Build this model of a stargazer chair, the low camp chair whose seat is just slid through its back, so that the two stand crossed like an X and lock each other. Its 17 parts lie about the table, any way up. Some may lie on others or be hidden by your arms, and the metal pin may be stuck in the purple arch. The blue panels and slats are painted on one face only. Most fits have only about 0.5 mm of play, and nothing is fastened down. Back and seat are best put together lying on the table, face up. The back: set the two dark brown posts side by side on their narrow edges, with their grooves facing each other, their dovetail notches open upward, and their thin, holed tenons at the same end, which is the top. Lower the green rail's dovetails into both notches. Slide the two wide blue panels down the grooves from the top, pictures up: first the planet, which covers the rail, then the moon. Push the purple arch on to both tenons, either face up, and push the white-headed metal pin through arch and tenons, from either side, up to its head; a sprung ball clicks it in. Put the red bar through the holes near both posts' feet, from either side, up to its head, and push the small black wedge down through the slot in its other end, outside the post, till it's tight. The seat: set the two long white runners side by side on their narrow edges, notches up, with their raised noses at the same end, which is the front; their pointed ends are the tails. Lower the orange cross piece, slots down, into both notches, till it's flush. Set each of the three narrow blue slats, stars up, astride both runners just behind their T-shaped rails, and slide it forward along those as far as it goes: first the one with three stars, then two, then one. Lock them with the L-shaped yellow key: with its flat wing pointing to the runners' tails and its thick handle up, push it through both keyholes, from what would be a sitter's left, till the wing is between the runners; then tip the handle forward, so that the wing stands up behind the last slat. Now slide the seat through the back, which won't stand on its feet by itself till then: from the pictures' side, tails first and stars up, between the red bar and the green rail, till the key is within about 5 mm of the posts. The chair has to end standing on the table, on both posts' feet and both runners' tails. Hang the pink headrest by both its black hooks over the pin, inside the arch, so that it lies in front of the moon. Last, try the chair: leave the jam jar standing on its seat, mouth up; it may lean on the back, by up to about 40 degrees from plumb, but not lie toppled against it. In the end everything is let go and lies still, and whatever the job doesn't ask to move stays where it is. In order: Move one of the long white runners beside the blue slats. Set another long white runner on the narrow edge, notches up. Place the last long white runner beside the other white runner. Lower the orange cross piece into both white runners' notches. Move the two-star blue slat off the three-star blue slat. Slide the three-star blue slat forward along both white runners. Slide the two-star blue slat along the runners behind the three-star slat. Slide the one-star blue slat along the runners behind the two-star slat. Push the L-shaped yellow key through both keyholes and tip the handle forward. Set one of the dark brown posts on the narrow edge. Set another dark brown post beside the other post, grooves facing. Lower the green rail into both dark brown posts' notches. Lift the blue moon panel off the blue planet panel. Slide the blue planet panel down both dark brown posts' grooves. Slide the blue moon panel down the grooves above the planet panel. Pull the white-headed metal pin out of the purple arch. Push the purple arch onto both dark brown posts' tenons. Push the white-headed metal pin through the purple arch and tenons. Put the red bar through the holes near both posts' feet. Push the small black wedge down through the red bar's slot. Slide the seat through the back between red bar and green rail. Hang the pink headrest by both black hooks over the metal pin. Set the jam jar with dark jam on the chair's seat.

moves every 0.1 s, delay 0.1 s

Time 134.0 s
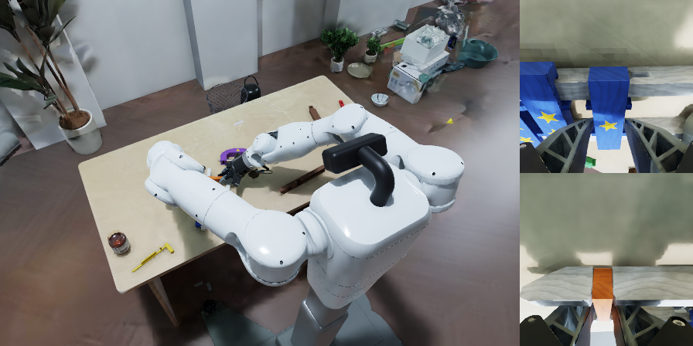C551 R461771457429570501498500400012e569681434 L462769429551586499500501600027e452662374

L498500493
L498500493
L499500495
L499500496
L498500496
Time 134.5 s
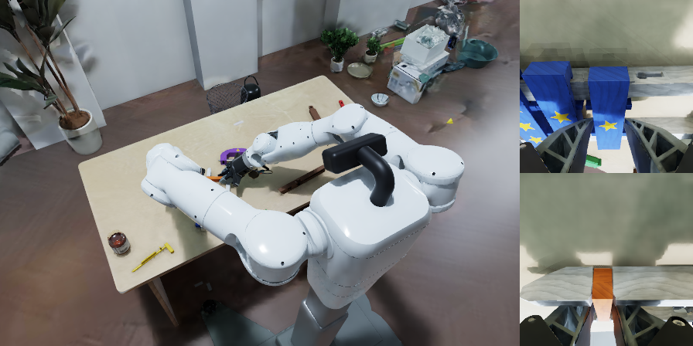C551 R461771457429570501498500400012e569681434 L462769426551586499500500600027e450661372

L498500496
L498500498
L499500499
L499501499
L499501499
L499500499
L499500499
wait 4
L500501500500500501514
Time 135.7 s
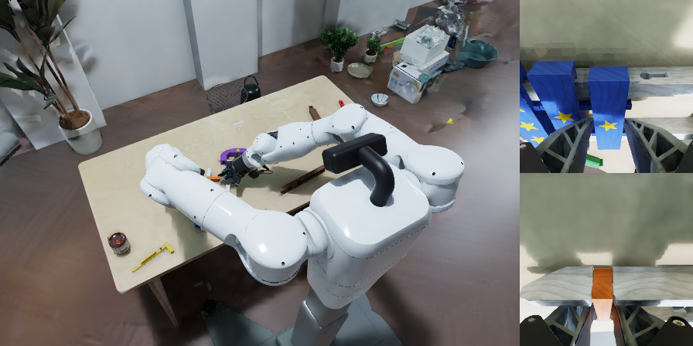C551 R461771457429570501498500400012e569681434 L462769426550586499500501600029e450660372

L500501501
L500500502501500500496
L500500501501500500491
hold
hold
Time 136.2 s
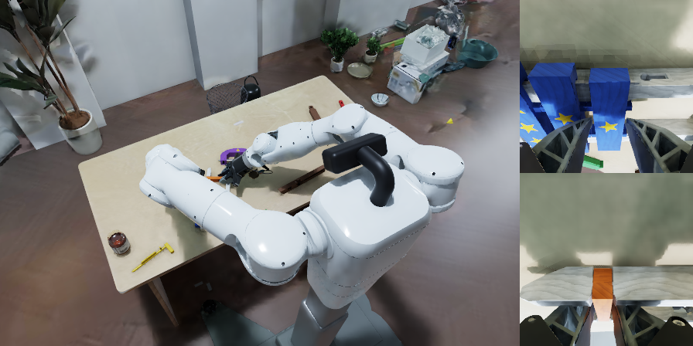C551 R461771456429570501498500400012e569681434 L462769426550587500500500600030e450659371

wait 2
L497493499500499500500
L493486497499498501500
L483478489498494503518
L476473482498490504518
L464480468497484506510
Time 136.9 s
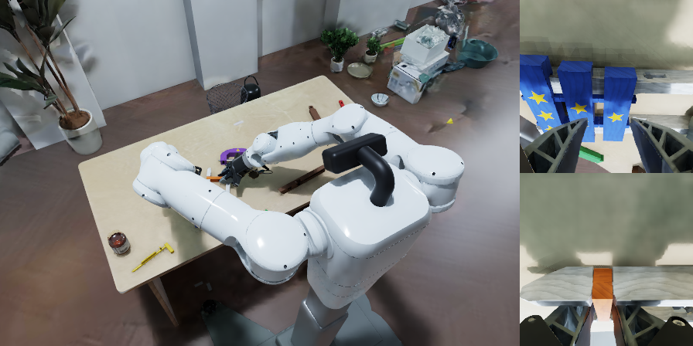C551 R461771456429570501498500400012e569681434 L455761421546589502492502600047e446653364

L457490458497480507500
L454496450497479507500e480488441
L454496449497478507500e483494436
L456496452499477506500
L456497453500478506500
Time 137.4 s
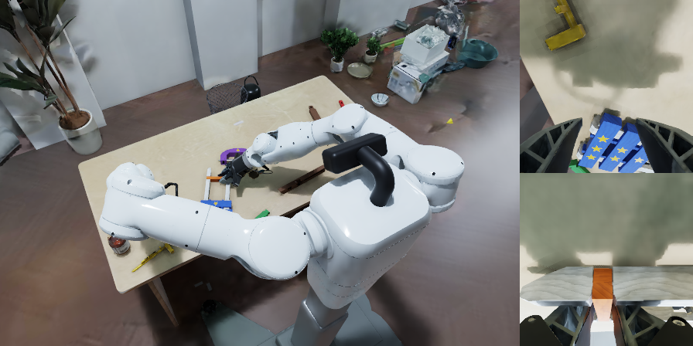C551 R461771456429570501498500400012e569681434 L431759397531595511454504589047e439646339

L462501460500481505500
L468506467500483504500
L478509477501488502500e499514470
L485510483501491501500e500515478
L493505493500495501500
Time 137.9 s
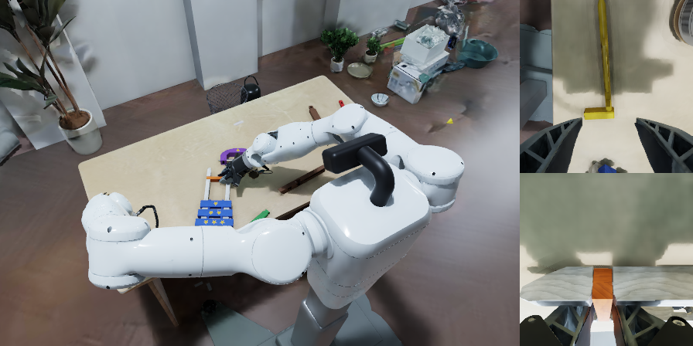C551 R461771457429570501498500400012e569681434 L417762381521596518433501574047e437648321

L497502498
hold
hold
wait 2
L501508501501500499482
L502515502502500499482
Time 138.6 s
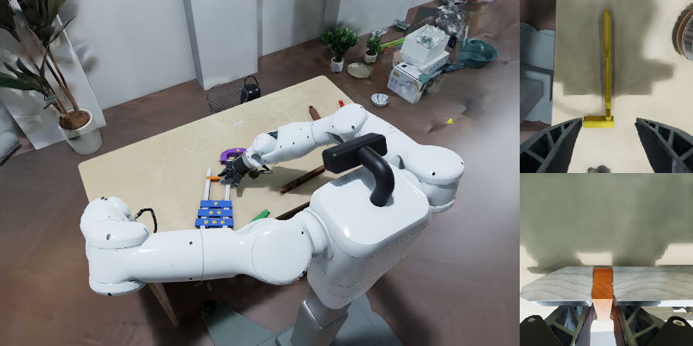C551 R461771457429570501498500400012e569681434 L416763382520596519432500573040e437650320

L502518499501500499490
L502512499
L501510499
L501509501
L501508500
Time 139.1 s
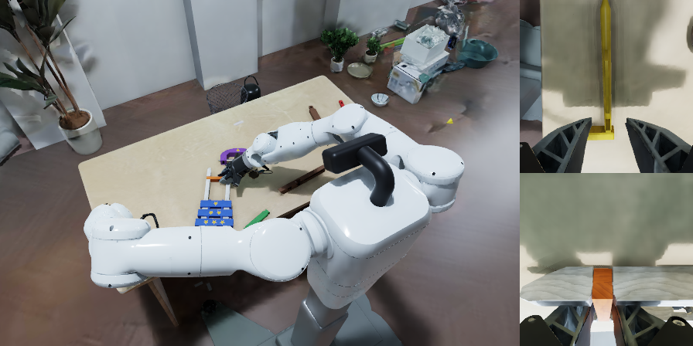C551 R461771457429570501498500400012e569681434 L417770382521596520432500573030e437652324

L501507500
L500507500
L500507500
L500506500
L500503500500499500470
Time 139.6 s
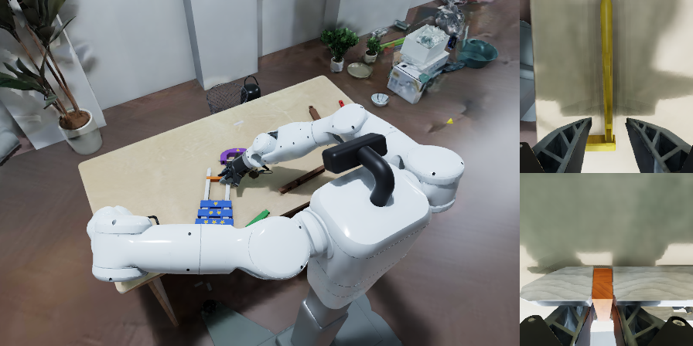C551 R461771457429570501498500400012e569681434 L417773382521596520432500573030e436653326

L500501500500499500470
L500500500500500500484
L500500500500500500494
L500500500500500500494
L500500500500500500494
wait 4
R500500500500500500514
R500500500500500500511
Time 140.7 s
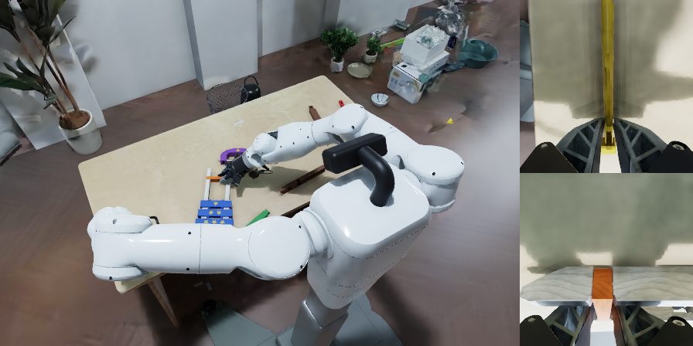C551 R461771457429570501498500400013e569681434 L417774382521596520432500573007e436653326

R500500500500500500508
hold
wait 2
R503493499498501500500 L502494502
R507487499497503501500 L504489504499500499494
R511477500494508503519 L509480508
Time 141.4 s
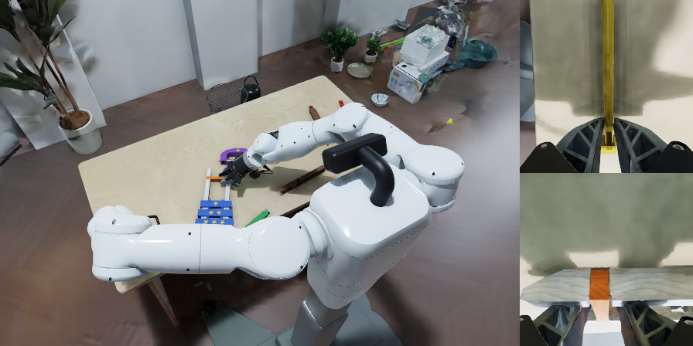C551 R463769457429570502496498400022e573680436 L418771383521596519432501573007e436652326

R514474496490512504519 L513475512499500498494
R517475493487516506511 L522476520499501497494
R519477490484518507500 L528480526498501496494
R522479487481519508500 L536482532497501495494
R524480485480520508500 L539485535496501496494e501496523
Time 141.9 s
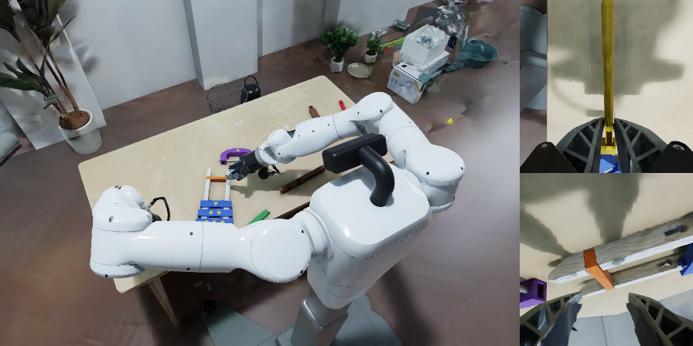C551 R473758455423564508467472410041e590677440 L430761393527595516431508572007e437648329

R526481485479521509500 L542487535495502496494e501499526
R526480484478520510500 L544487536496502495494
R527481485478519510500 L543488536496502495494
R527480486478519511500 L542488535495502495494
R527481486478519511500e541513486 L541488535495502496494
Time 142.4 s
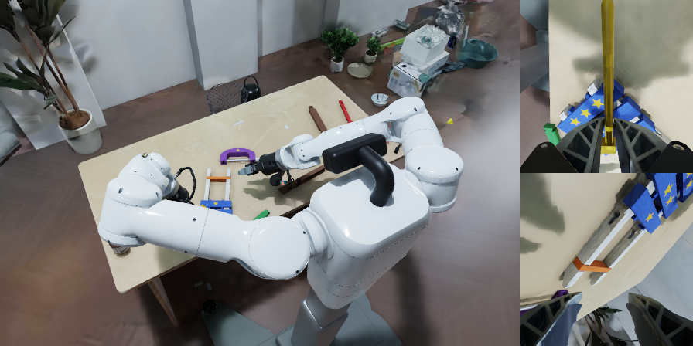C551 R487748449417554515447434446041e612681438 L451754411535593507434519572007e440646344

R527481486478518511500e540512484 L540488535496501496494e509504532
R527481485477518512500 L541488535496501496494e510507531
R527481486477517513500 L541488536496501495494
R526482487477515512500 L540488535496502495494
R525483488478514512500 L537489533496501496494
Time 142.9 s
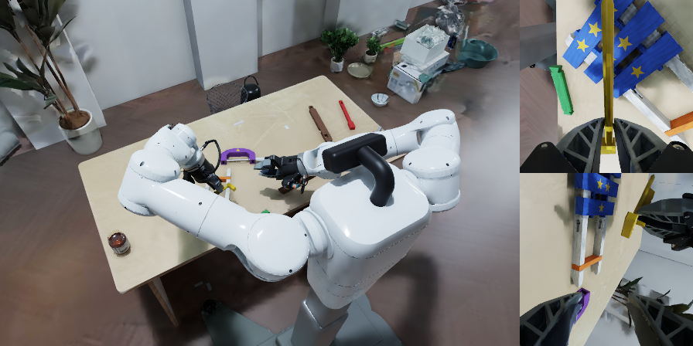C551 R502738442412543523456410501041e630685429 L474747431543590499437531571007e446648363

R516486491483512510500 L532490528497501497494
R509491493486509508500 L527492525497501498494
R500495497490506506500 L520494519498500498494e511509517
R496500501494504503500 L517495515498500498494e508509512
R495499501497502502500 L509498507
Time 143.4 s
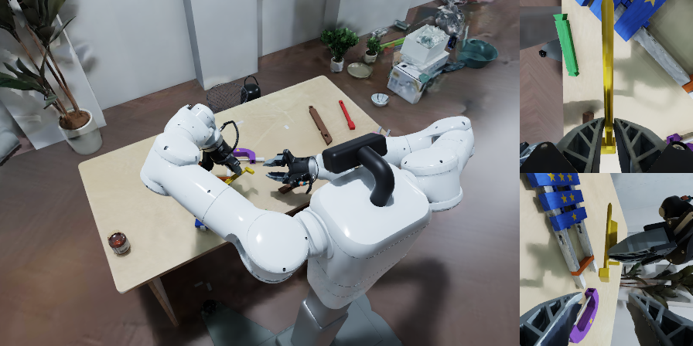C551 R505735440411538526468408524041e637685425 L485743440547588495439537570007e452649373

R498499501 L503500503
hold
hold
hold
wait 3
R493503502500500501486
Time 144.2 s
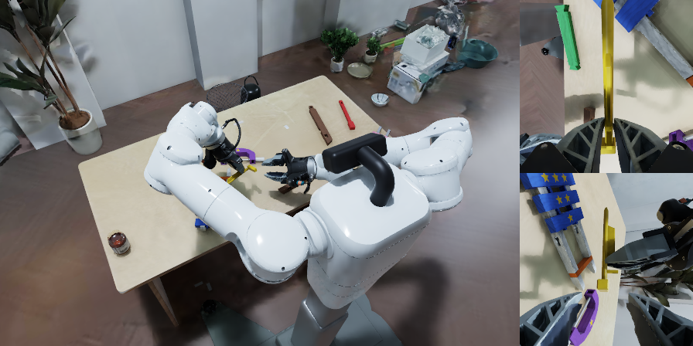C551 R504735440411537526469408525041e635687426 L486743441547588494439537570007e453651374

R487506504501500502486
R487507504501500502492
R492506502
R494505501
R493503501
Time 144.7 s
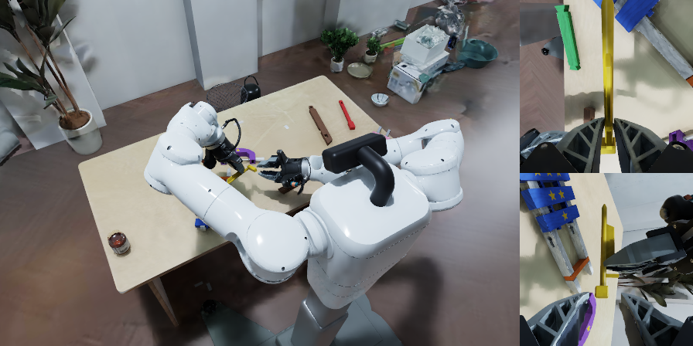C551 R498738442410535527471407524027e631690427 L486743441547588494439537570007e453651374

R493503501
R494503502
R494502503
R494502503
R495501502
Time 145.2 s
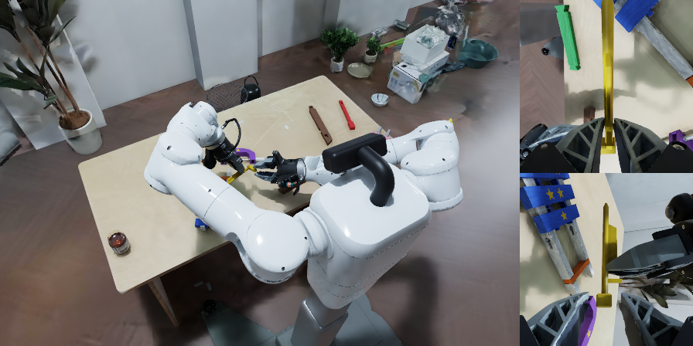C551 R496739442410535527471407524027e628691428 L486743441547588494439537570007e453651374

R497500501
hold
R500499501500500500472
R500499501500500500472
R500499501500500500486
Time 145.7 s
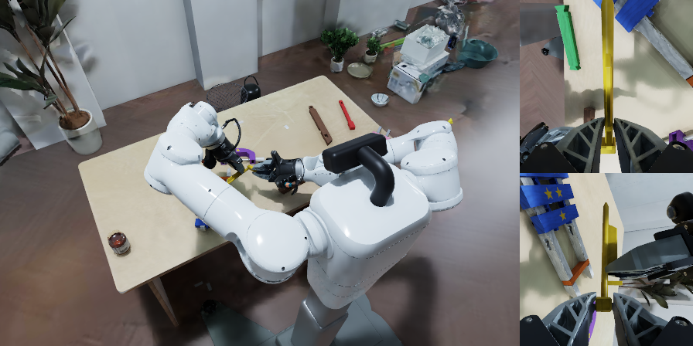C551 R495739443410535526471407524013e627692428 L486743441547588494439537570007e453651374

R500499501500500500487
R500499501500500500487
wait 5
L500500500500500500514
L500500500500500500512
L500500500500500500509
hold
hold
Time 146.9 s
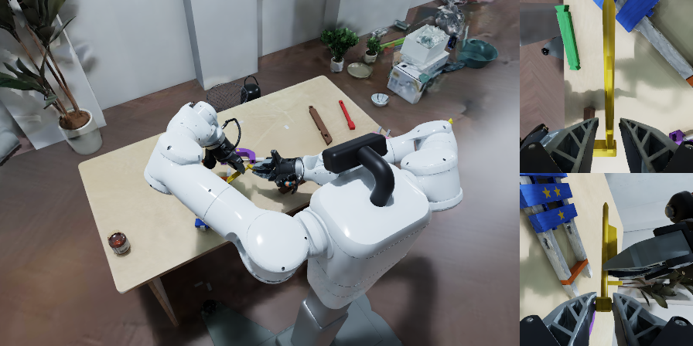C551 R495739443410535527471407524013e627692428 L486743441547588494439537570018e453650374

hold
L493486501
L485472502
L487478504
L494492503
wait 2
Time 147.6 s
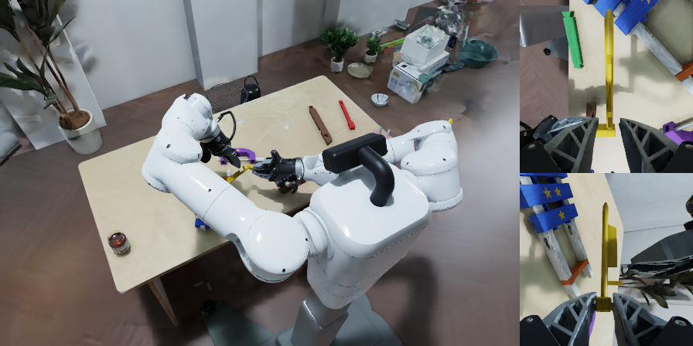C551 R495739443410535527471407524013e627692428 L482736442547588494439537570018e453647373

hold
R502503498495501499490 L494498500500498501500
R504506497491503498490 L490496500500497503500
R507509495484505496490 L483496501499494505514
R509512494478506494490 L479497502499491506514
R509513494476508494490 L476508502499487509507
R510514494475510493490 L478518501499484510500
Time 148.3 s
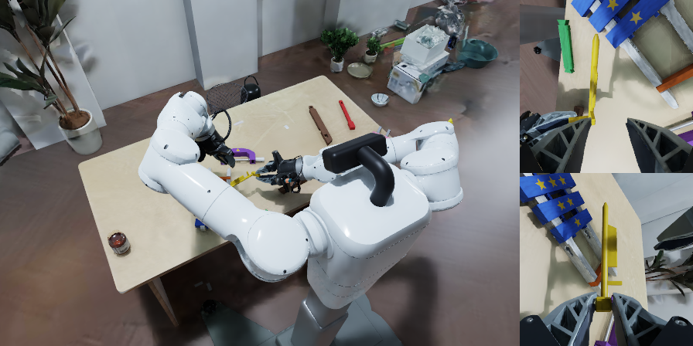C551 R500747440418554521468427560013e628692427 L472737443536593500423529557031e451647370

R511515492474511492490 L481524498499484509500
R509513492475512491490 L481526498499484509500
R509514492476513491490 L482526498499483508500
R509514493477514491490 L483526499500483508500
R509515494478515490490 L483526498501484508500e497507497
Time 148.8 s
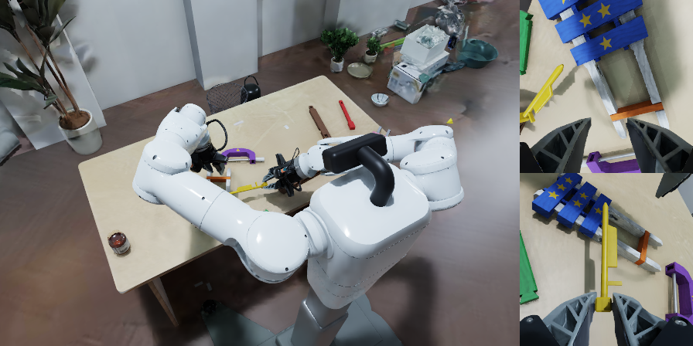C551 R506755436432573510476464590013e626695426 L461749443519598508406515532031e448650367

R507514494480515490490e488517495 L485525498501485507500e499503500
R505512495484513491490 L485521498501488507500
R503511495486511493490 L490518499501490505500
R500510497489510494490 L492518499501491504500
R498510497491510494490 L493519500502491503500e503502505
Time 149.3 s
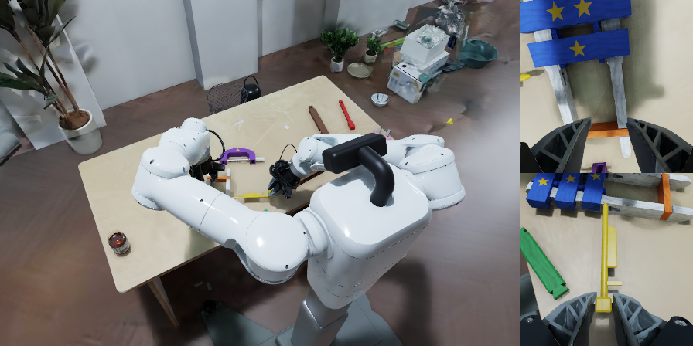C551 R509762433447585502495495600013e621701425 L454759443505599513401504510031e447654367

R493509498494506497490e486503504 L494519500502492503500e504501507
R490508499497503499490e488497507 L492517499501493504500
R494504502 L498510500500496502500
R497500500 L500504499
R498498501
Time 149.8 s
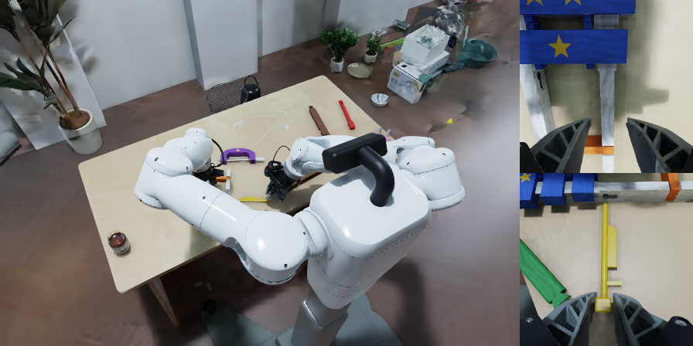C551 R507766433450587500502501600013e616703425 L452766443500599515400500500031e448656368

R498498501
R498498501
R498498500
hold
hold
hold
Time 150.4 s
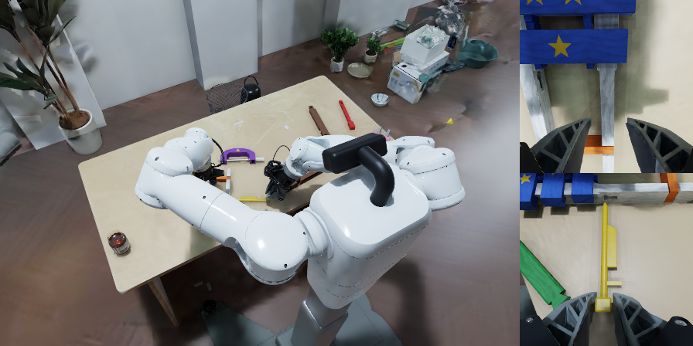C551 R507766433450587500502501600013e616703426 L452766443500599515400500500031e448656369

hold
L500506501
L500510502
L501511502
L501509502
L501506501
L501506500
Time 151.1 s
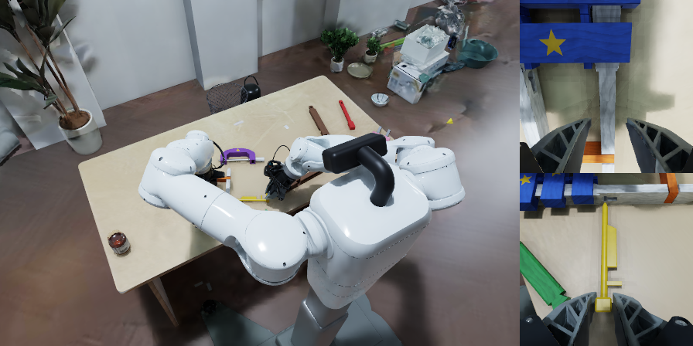C551 R507765433450586500502501600013e616703426 L452770444500599515400500500031e449658370

L500507501e504498505
L500508501e505499506
L499506500
L500503500
hold
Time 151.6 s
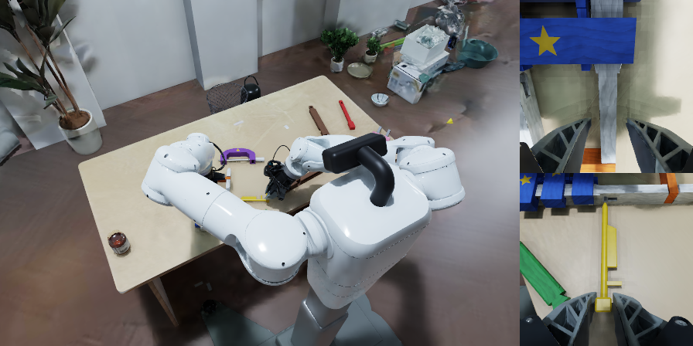C551 R507765433450586500502501600013e616703426 L452773444500599515400500500031e450659372

L500500500501500500469
L500500500501500500469
L500500499500500500483
L499500500500500500487
L499500500500500500487
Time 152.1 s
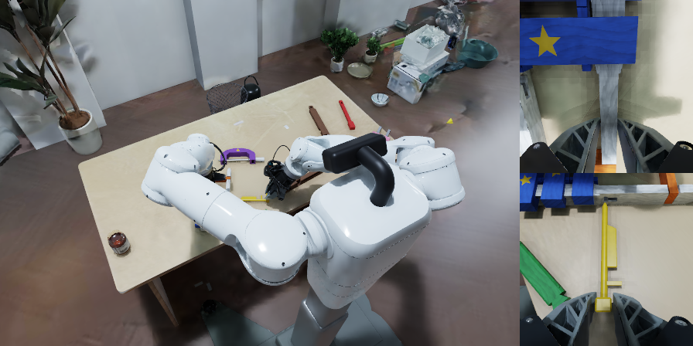C551 R507765433450586500501501600013e616703426 L452773444500599515400500500014e450659372

L500500500500500500487
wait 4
R499500500
R498500501501500501490
R497500501
R497501500e497490508
R497502499e496488510
R499501503
